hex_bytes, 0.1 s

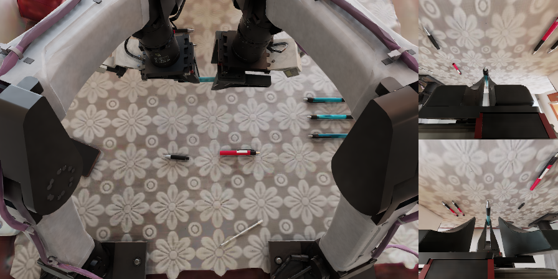R 21 497 286, -14 99 1, 1 1 -100, 59. L -33 508 281, 11 99 -2, -2 2 100, 8. Camera 609, 0 96 28, 100 0 0

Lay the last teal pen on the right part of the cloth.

8018008077F87FA7F34EF800800800800800800FFF
